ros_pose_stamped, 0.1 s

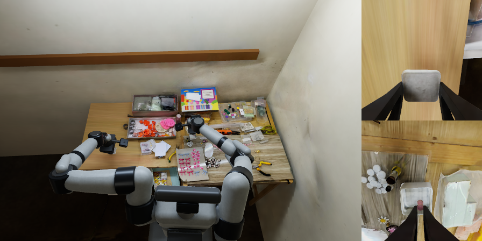R 515 -41 41, 0 0 -100, 98 18 0, 7. L 361 420 73, -1 0 -100, -100 -2 1, 41. Camera -156 19 1202, 55 1 -84, 5 -100 1
right_pose: {position: {x: 0.5155, y: -0.0411, z: 0.0406}, orientation: {x: 0.639, y: 0.769, z: -0.001, w: 0.003}}
right_gripper: {position: 0.0066}
left_pose: {position: {x: 0.3613, y: 0.4205, z: 0.0728}, orientation: {x: 0.713, y: -0.701, z: -0.005, w: 0.003}}
left_gripper: {position: 0.0410}

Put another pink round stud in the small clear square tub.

right_pose: {position: {x: 0.5155, y: -0.0381, z: 0.0396}, orientation: {x: 0.637, y: 0.771, z: 0.003, w: -0.001}}
right_gripper: {position: 0.0000}
left_pose: {position: {x: 0.3614, y: 0.4203, z: 0.0728}, orientation: {x: 0.713, y: -0.701, z: -0.004, w: 0.003}}
left_gripper: {position: 0.0349}
